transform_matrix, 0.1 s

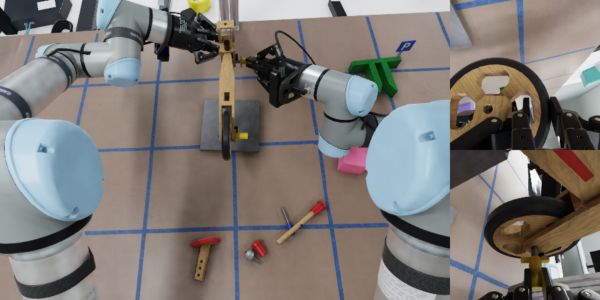R 719 -61 160, 63 71 -33, 45 1 89, 14. L 775 9 168, 14 -83 -54, 97 1 24, 24. Camera 179 -17 801, 41 4 -91, -2 -100 -6
right matrix: -0.631 0.454 0.629 0.719 0.709 0.008 0.705 -0.061 0.316 0.891 -0.327 0.160; gripper: 0.014
left matrix: 0.195 0.970 0.145 0.775 0.558 0.011 -0.829 0.009 -0.806 0.243 -0.540 0.168; gripper: 0.024

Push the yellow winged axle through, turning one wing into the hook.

right matrix: -0.629 0.454 0.630 0.719 0.710 0.006 0.704 -0.056 0.316 0.891 -0.326 0.159; gripper: 0.000
left matrix: 0.195 0.970 0.147 0.775 0.559 0.013 -0.829 0.009 -0.806 0.244 -0.540 0.168
